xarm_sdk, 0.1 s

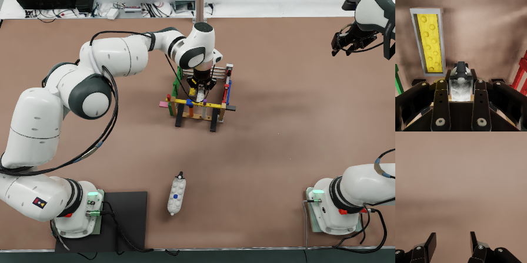R 497 -521 318, 0 1 -100, 2 -100 -1, 52. L 484 8 56, -18 1 -98, -15 -99 1, 32. Camera -85 30 1055, 34 0 -94, -1 -100 0
right.set_servo_cartesian([497.2, -520.8, 317.7, -179.4, -0.1, 0.9])
right.set_gripper_position(500)
left.set_servo_cartesian([484.4, 7.9, 56.2, 179.1, 10.5, -8.6])
left.set_gripper_position(308)

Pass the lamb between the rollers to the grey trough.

right.set_servo_cartesian([497.2, -520.8, 317.8, -179.4, -0.1, 1.0])
right.set_gripper_position(502)
left.set_servo_cartesian([492.4, 5.5, 43.2, 180.3, 10.4, -9.5])
left.set_gripper_position(0)
